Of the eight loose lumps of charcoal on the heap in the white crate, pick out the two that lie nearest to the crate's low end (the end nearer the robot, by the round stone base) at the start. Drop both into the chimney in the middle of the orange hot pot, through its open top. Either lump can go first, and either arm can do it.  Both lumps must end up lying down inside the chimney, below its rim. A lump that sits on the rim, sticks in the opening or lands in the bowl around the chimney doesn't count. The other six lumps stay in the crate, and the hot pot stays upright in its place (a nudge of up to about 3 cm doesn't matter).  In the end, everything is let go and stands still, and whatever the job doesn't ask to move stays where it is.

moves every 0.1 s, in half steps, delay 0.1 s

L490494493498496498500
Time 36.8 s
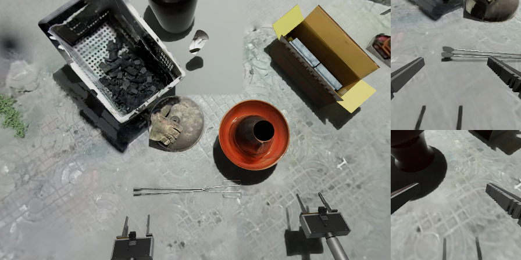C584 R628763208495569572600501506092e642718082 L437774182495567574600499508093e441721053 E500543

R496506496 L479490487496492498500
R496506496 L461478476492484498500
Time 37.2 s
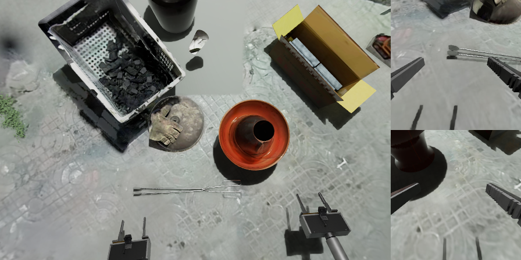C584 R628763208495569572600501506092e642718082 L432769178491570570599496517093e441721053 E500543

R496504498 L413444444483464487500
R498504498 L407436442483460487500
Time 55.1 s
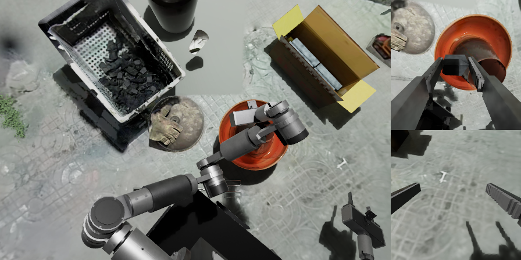C584 R685764201545569556577501437092e609718100 L553714283499600508599500515036e513679241 E500543

L567506468503510500490
L549512478503508500490
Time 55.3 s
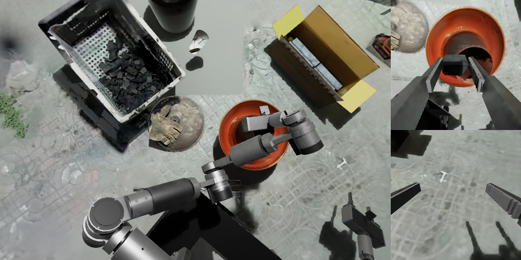C584 R685764201545569556577501437092e609718100 L562714279499600509599500511036e516675238 E500543

L534522485
L527530488e496504508
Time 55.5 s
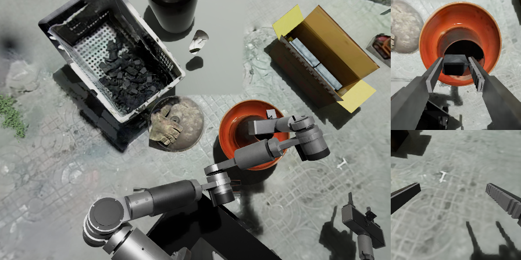C584 R685764201545569556577501436092e609718100 L567716277499599510600500509036e518674237 E500543

L515530493e490510513
L503528497
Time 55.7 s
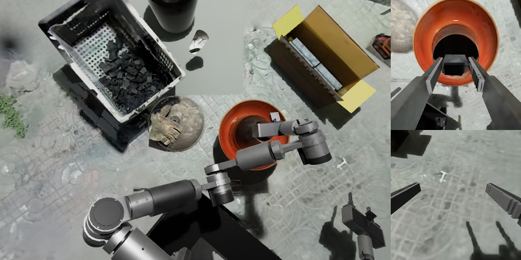C584 R685764201545569556577501436092e609718100 L570719275500599510600499509036e517674237 E500543

L500516500
L500506500
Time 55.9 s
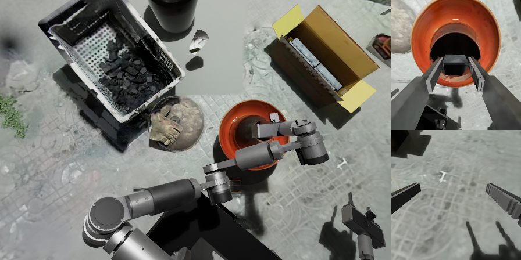C584 R685764201545569556577501436092e609718100 L570721275500599510600500509036e517675238 E500543

hold
hold
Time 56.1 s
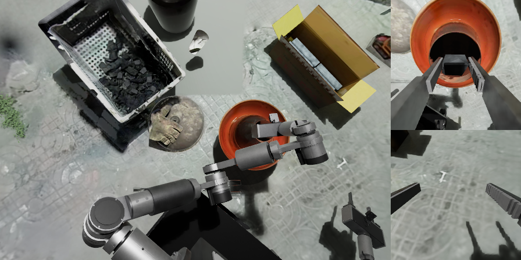C584 R685764201545569556577501436092e609718100 L570722275500599510600500509036e517676238 E500543

L500500500500500500516
L500500500500500500516
L500500500500500500513
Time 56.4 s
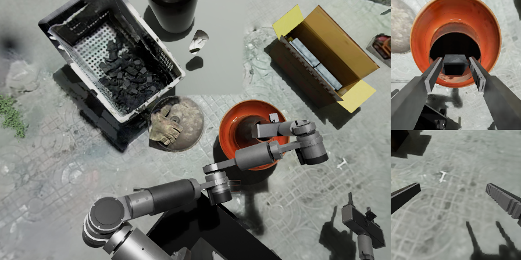C584 R685764201545569556577501436092e609718100 L570722275500599510600500509044e517676238 E500543

hold
hold
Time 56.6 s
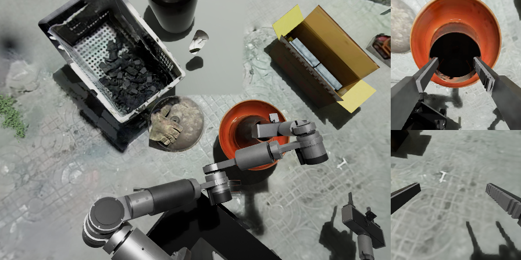C584 R685764201545569556577501436092e609718100 L570722275500599510600500509051e517676238 E500543

hold
hold
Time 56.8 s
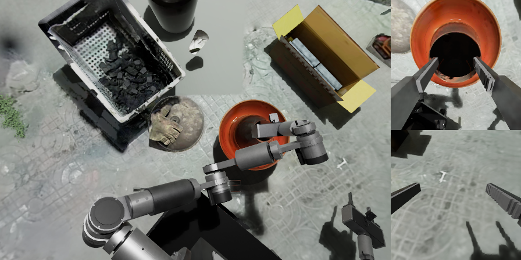C584 R685764201545569556577501436092e609718100 L570722275500599510600500509051e517676238 E500543

hold
hold
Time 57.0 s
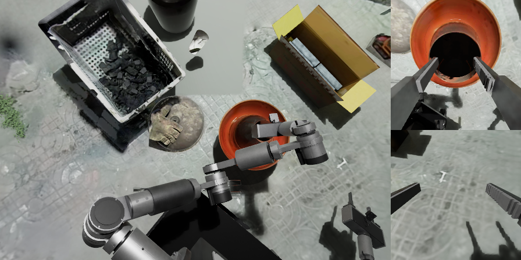C584 R685764201545569556577501436092e609718100 L570722275500599510600500509051e517676238 E500543

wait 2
L498488501
L498476501
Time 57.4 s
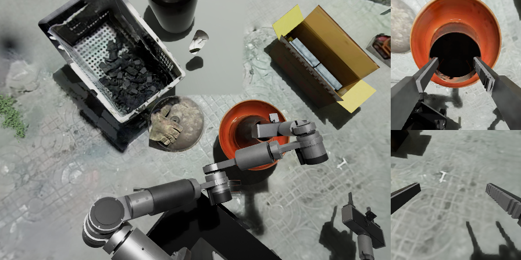C584 R685764201545569556577501436092e609718100 L570722275499599510600500509051e517675238 E500543

L488468507
L475464513500496500500
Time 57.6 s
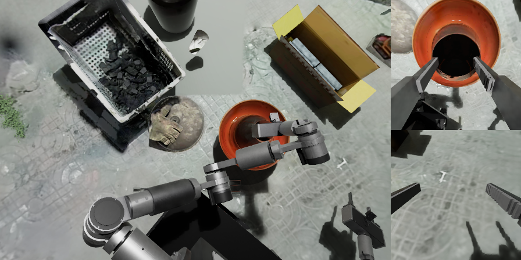C584 R685764201545569556577501436092e609718100 L569719276499599510600500509051e517675238 E500543

L451478522499490498500
L435492531499488498500e470530530
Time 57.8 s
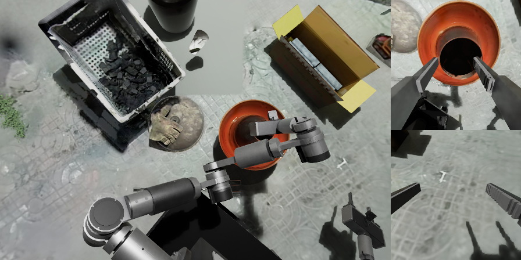C584 R685764201545569556577501436092e609718100 L566715277500599510599499511051e516675240 E500543

L412500541499486498500e458540537
L395502552499482498500
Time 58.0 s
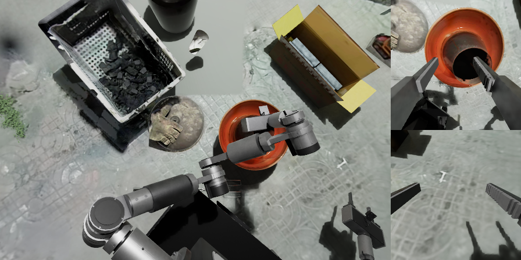C584 R685764201545569556577501436092e609718100 L558714281500600509599499516051e513678243 E500543

L388504553497480500500
L384502554499480498500
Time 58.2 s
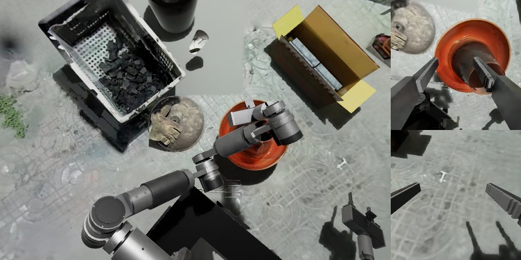C584 R685764201545569556577501436092e609718100 L546714287500600509597498522051e508683247 E500543

L382502555499480498500
L385502556499480498500
